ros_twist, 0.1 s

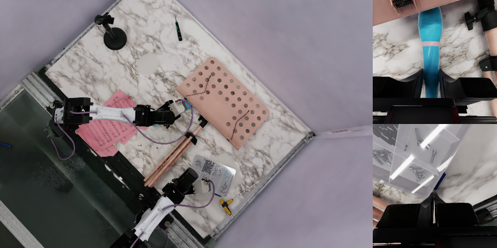R 185 -318 16, 25 -22 -94, -59 -81 3, 0. L 380 -42 18, 62 -19 -76, -29 -96 1, 35. Camera 326 -212 1408, 5 6 -100, 71 -71 -1

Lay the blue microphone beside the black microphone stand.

right_twist: {linear: {x: 0.100, y: 0.076, z: -0.008}, angular: {x: -0.02, y: 0.05, z: -0.29}}
right_gripper: {position: 0.000}
left_twist: {linear: {x: -0.007, y: 0.002, z: 0.007}, angular: {x: 0.00, y: 0.00, z: 0.00}}
left_gripper: {position: 0.000}
